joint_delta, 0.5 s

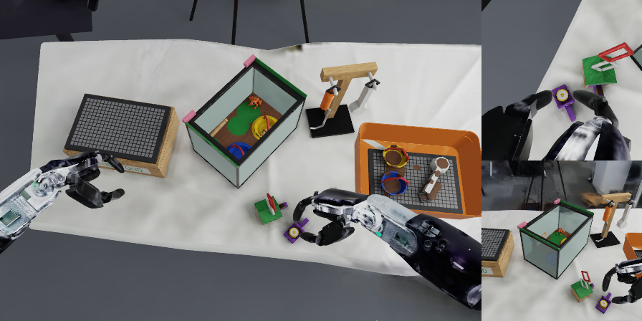R joints -49 -56 67 -96 -5 4 27, 296 -115 61, -27 57 -78, 91 42 0, 26, tips 20 2 148, 13 50 146, 0 30 93, -13 21 91, -33 33 92. L joints -20 77 -31 -110 20 40 -25, 334 236 108, 20 -74 -64, 96 26 0, 34, tips 19 8 148, 29 64 138, 28 31 78, 40 30 74, 52 31 72. Camera 143 -19 770, 37 5 -93, 12 -99 0

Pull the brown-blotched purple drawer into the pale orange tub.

R498497498497498501500506t500500500i500499500 L500500500500500500500502t500500500i500500500
